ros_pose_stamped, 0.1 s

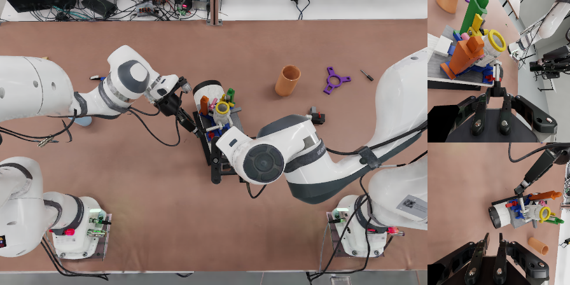R 148 -70 278, 33 1 -94, 94 1 33, 26. L 259 71 225, -44 -65 -62, -67 -23 71, 32. Camera -87 14 1038, 35 0 -94, -1 -100 0
right_pose: {position: {x: 0.1481, y: -0.0702, z: 0.2779}, orientation: {x: 0.692, y: 0.702, z: 0.118, w: 0.116}}
right_gripper: {position: 0.0258}
left_pose: {position: {x: 0.2590, y: 0.0714, z: 0.2252}, orientation: {x: 0.782, y: -0.448, z: -0.033, w: 0.432}}
left_gripper: {position: 0.0315}

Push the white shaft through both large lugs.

right_gripper: {position: 0.0254}
left_pose: {position: {x: 0.2653, y: 0.0520, z: 0.2233}, orientation: {x: 0.782, y: -0.448, z: -0.033, w: 0.432}}
left_gripper: {position: 0.0002}
